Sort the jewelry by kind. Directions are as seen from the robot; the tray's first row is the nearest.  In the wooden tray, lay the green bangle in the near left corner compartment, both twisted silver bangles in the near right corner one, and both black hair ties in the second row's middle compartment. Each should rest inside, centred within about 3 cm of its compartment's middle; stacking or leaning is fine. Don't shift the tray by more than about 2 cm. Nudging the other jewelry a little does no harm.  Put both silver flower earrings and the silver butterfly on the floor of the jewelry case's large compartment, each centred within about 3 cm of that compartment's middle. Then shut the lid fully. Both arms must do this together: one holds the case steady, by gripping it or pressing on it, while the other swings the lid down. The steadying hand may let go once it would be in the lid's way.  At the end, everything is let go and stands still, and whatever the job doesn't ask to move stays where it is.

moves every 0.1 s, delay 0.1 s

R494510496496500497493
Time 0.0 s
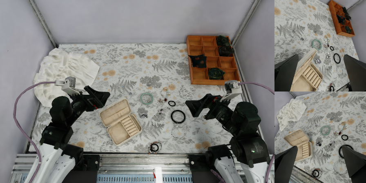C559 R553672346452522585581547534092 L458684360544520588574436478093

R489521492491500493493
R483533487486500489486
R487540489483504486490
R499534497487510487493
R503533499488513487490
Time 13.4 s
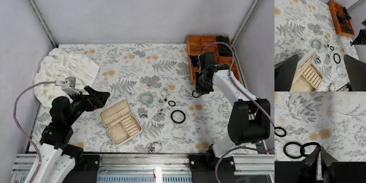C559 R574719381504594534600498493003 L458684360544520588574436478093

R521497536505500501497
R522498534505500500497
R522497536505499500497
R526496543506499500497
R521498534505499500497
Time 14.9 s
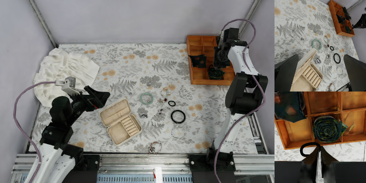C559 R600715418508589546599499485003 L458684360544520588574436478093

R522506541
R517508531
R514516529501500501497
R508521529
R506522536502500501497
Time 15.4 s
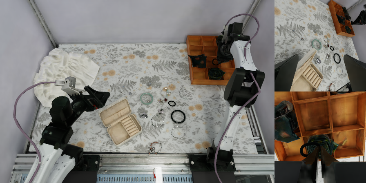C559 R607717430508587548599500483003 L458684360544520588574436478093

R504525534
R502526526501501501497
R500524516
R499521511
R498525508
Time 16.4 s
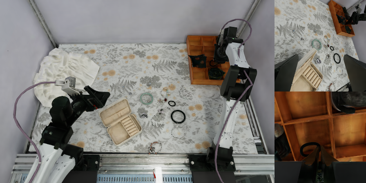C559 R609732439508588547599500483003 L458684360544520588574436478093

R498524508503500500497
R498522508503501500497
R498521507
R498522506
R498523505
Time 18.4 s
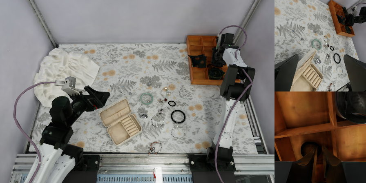C559 R609741442509585551598500482012 L458684360544520588574436478093

R498503498
R498503498
R498503498
R498503498
R498503498
R498503498
R498503498
R498503498
R498503498
R498488498
R498473498
R498457498
R500442500
R499431497501499498500
R496428492502497497500
R486442480500493496500
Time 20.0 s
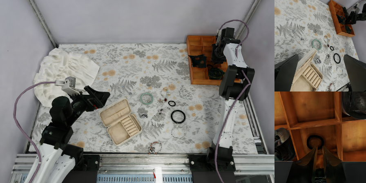C559 R606733441505588547599503485012 L458684360544520588574436478093

R478449471499489496500
R473444470502486495500
R483441480506488494500
R483446479506489494500
R483457477505490495500
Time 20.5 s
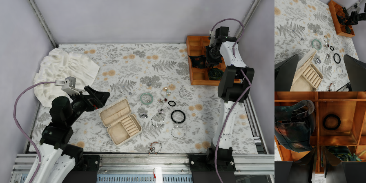C559 R595728431499592540600503497012 L458684360544520588574436478093

R479464472504489495500
R485462483507491495500
R484460488510489495500
R484461489511488495500
R484465486510487495500
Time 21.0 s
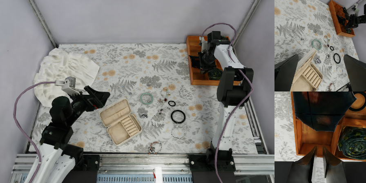C559 R584728418495595532600503508012 L458684360544520588574436478093

R479467485509484495504
R477468487509482495500
R479470488509482496500
R479473487508482496500
R478476486508482496500
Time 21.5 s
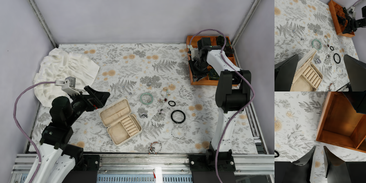C559 R573730407490596525596503527015 L458684360544520588574436478093

R476478484508482497500
R484475493509487497500
R484475494509487498500
R483477494510487498500
R479481486508485498500
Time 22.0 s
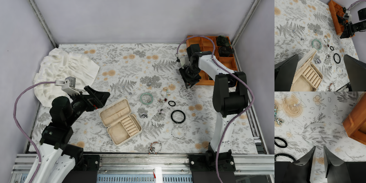C559 R563732397487597518590504544015 L458684360544520588574436478093

R482479491509487498500
R480479493509487499500
R481480495509488500500
R480482492509488500500
R480482493509488500500
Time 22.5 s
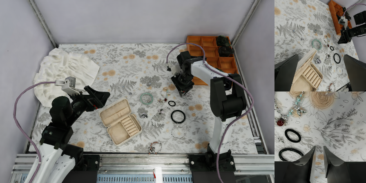C559 R554736387486598512582505557015 L458684360544520588574436478093

R483481497509489500500
R488479502510491501500
R491478506510493501500
R493478506510494501500
R494477508510495501500
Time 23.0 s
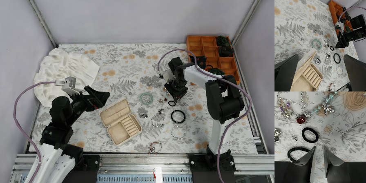C559 R547738380485599507575506566015 L458684360544520588574436478093

R494477508510495501500
R495477508510495501500
R495477508510495501500
R496478509510496502500
R498476511510497502500
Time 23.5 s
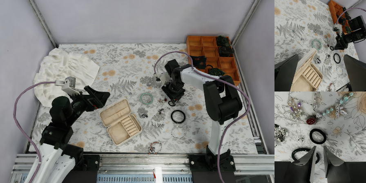C559 R544739377485599505572507569015 L458684360544520588574436478093

R500475513510497502500
R501474515511498502500
R501474515511498502500
R501474515511498502500
R501475514511498502500
R501476514510498502500
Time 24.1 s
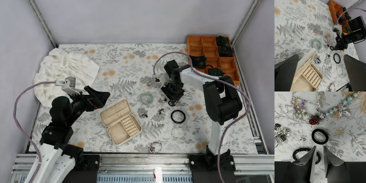C559 R543738377485599506571507570015 L458684360544520588574436478093

R502483511507499501500
R503491507504500499500
R503498504
R502500504
R502500503
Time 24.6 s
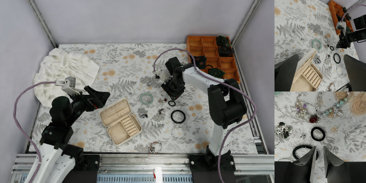C559 R543733379482598513569503572015 L458684360544520588574436478093

R500500503
R500500503
R499500502
R499500502
hold
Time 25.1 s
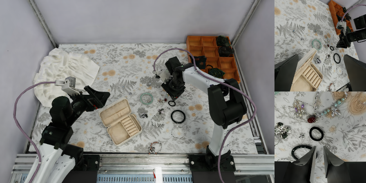C559 R543733380483598514570502572015 L458684360544520588574436478093

hold
R500502499
R500503498
R500503498
R501511500
R502518501
R503522501
R503523501
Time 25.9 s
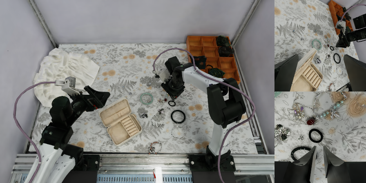C559 R543734381483598514570502572015 L458684360544520588574436478093

R504522498
R504521496
R504520495
R505519495
R505516495
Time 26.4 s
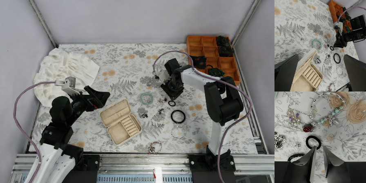C559 R543739383483597515570501571015 L458684360544520588574436478093

R505517494
R504517494
R504516493
R505514492
R505511492
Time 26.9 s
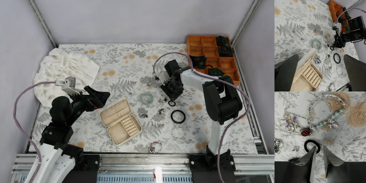C559 R543742383483597515570501571015 L458684360544520588574436478093

R505510492
R505509492
R505509492
R504508493
R502504496
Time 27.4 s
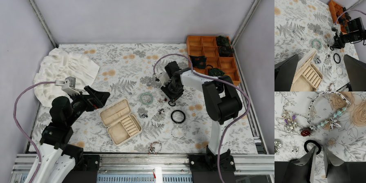C559 R543743382483598514570502571015 L458684360544520588574436478093

R502503498
R502503498
R502503498
R502503498
R502503498
R502503498
R502503498
R502503498
R502503498
R502503498
R502503498499500500484
R502503498499499500484
R500503497499500500491
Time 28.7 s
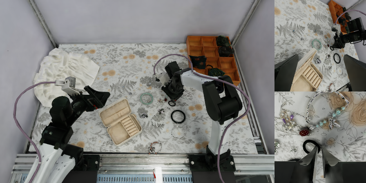C559 R544743382484598515570501571007 L458684360544520588574436478093

R500503496499499500495
R500503496499500500495
R500503496499500500495
R500492496
R500481496
R501469497
R502457499
R508449508
R512444520503500502495
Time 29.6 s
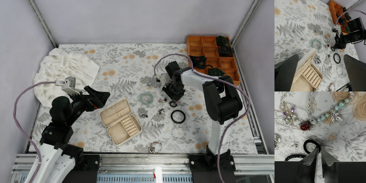C559 R545741380486598511570503571006 L458684360544520588574436478093

R510453517503500503495
R506465508502499502495
R498476499501498502495
R494479497501498502495
R492479500502498503495
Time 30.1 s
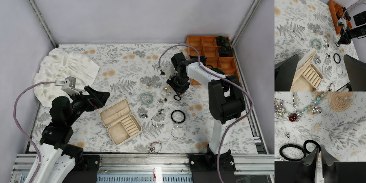C559 R550734385486598512572502570005 L458684360544520588574436478093

R492478501503498503495
R492479502503498503495
R493483503504499503495
R495490502502499502495
hold
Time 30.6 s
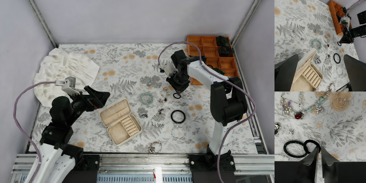C559 R548728385484598514570502571005 L458684360544520588574436478093

R500504500
R500505500
R500505501
R500504501
R500504501
R500504501
R501504501
R501505500
R501504500
R501503500
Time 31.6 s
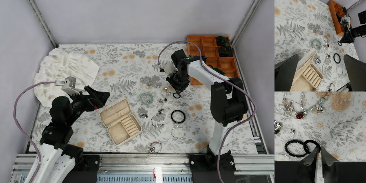C559 R548728385483598514570502571005 L458684360544520588574436478093

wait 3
R512497509502505501495
R524492517504509501495
R523492517504509501495
R529488523505511501495
R529485526507512502495
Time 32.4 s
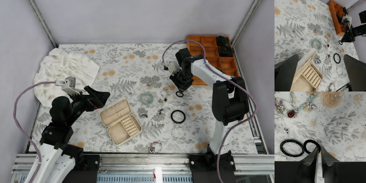C559 R553727388484597515574502567005 L458684360544520588574436478093

R533483530507513502495
R529487524506512501495
R531487525506513501495
R531488523505513502495
R534486527506514502495
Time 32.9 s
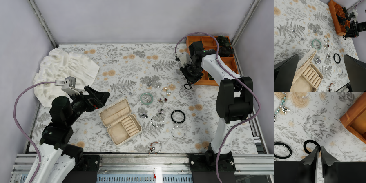C559 R564723397485596524582499557005 L458684360544520588574436478093

R529488523505513502495
R531487523505514502495
R530487523505514502495
R534485527506516502495
R529488520504514502495
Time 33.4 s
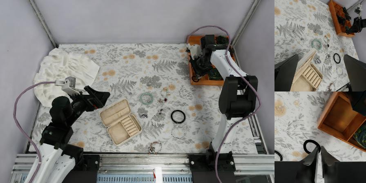C559 R575719407487594533589497545005 L458684360544520588574436478093

R532488520504515503495
R532489520505516503495
R536487524505518503495
R527490518504515503495
R529490521505517503495
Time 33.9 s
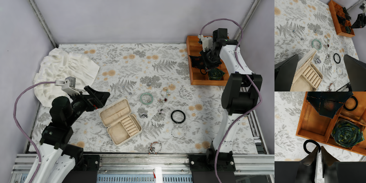C559 R588715416491591541596496529005 L458684360544520588574436478093

R530491521506519503495
R530491522506519503495
R533491526507519502495
R539491530507520502495
R537492531507518501495
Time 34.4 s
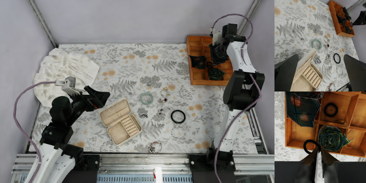C559 R597713424495588547599499513005 L458684360544520588574436478093

R531502533507518501495
R526513531505518501495
R521518533505518501495
R517520533507517501495
R514520530508517500495
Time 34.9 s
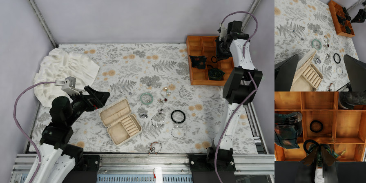C559 R606718435502586550600501496005 L458684360544520588574436478093

R511514522507513500495
R510512517507510499495
R507519511505507499495
R506525507504506499495
R506522504502505499495
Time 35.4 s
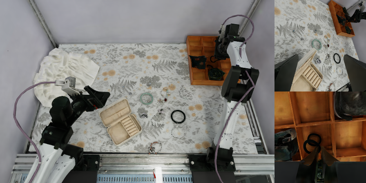C559 R607727441505584554599502487005 L458684360544520588574436478093

R506520504503505498495
R506517506503505498495
R506519504503505498495
R505516503502504499495
R505515503502504499495
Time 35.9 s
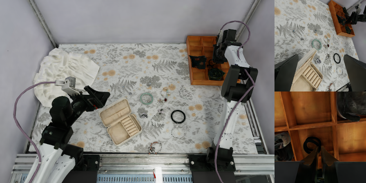C559 R608733441506584554599502486005 L458684360544520588574436478093

R505514502502504499495
R505514502502504499495
R504515501501504499495
R504514501501504499495
R505512501501504499495
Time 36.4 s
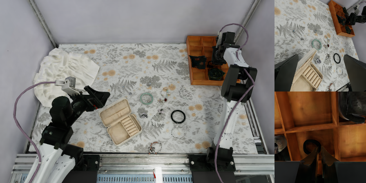C559 R608737441506583555599502486005 L458684360544520588574436478093

R504510500501504499495
R504508500501504499495
R504507500501504499514
R504506500501504499509
R504505499500504499508
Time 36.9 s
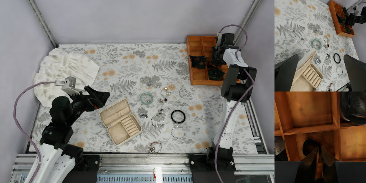C559 R608738442506583555599502486010 L458684360544520588574436478093

R504504499500504499500
R503502500
R502501500
hold
hold
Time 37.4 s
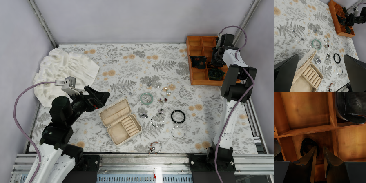C559 R609740442509583555598501482014 L458684360544520588574436478093

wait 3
R499485500
R499470500
R499454500
R500439502
R496433496501498500500
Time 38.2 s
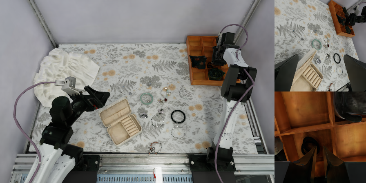C559 R609735442509583554598501482014 L458684360544520588574436478093

R492435485
R482449470497496500500
R474452462498494500500
R467453459500493500500
R474460470502494500500
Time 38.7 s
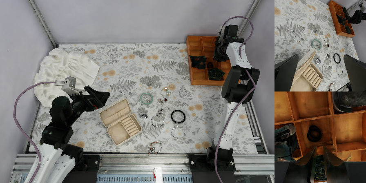C559 R604722434508585552599501485014 L458684360544520588574436478093

R472470476502494499500
R469480479502494499500
R461487474500493500500
R468483482502495499500
R468477488505494499500
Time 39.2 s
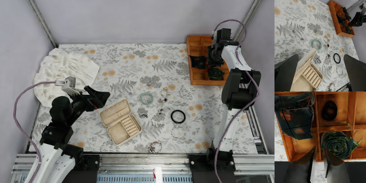C559 R593722425504588548600500492014 L458684360544520588574436478093

R469477489506495499500
R464481484504494499500
R470481487504495500500
R468482489504495500500
R468484488504495500500
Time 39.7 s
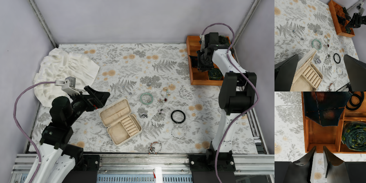C559 R580722419500589547600500500014 L458684360544520588574436478093

R463486484503495500500
R469484487504495500500
R467484488504496500505
R468485488504496500505
R464488486503496500500
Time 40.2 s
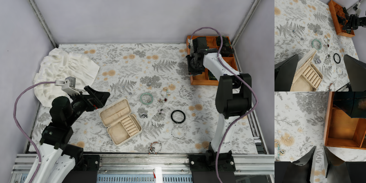C559 R567724412497589545600499508018 L458684360544520588574436478093

R470487488503497500500
R468487488503497501500
R469487488504497501500
R464488485503496501500
R470487488504497501500
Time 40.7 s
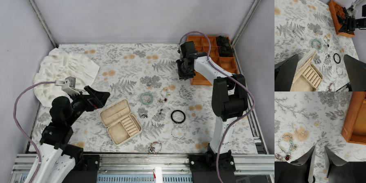C559 R555727407495590542599499514018 L458684360544520588574436478093

R468487488503497501500
R469488487503497501500
R464489485503497501500
R470489487503497501500
R469491486502497501500
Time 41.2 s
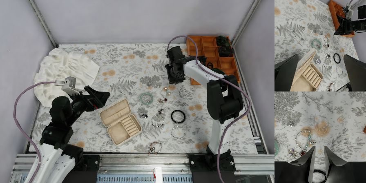C559 R541728401492591541598499520018 L458684360544520588574436478093

R469492487502497501500
R464494485501497500500
R471494488501497500500
R469497487500497500505
R469500488499497500505
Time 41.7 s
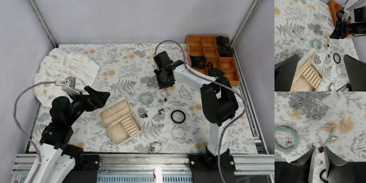C559 R528729394489591540596500527019 L458684360544520588574436478093

R464503487499497499500
R470500490
R467498490500497500500
R469496491500497500500
R468496492500497500500
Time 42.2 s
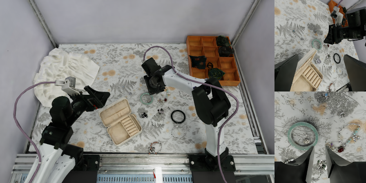C559 R516732389487592538594500533023 L458684360544520588574436478093

R470498490499497499500
R480497492
R486496494
R490495496499500499500
R489494496
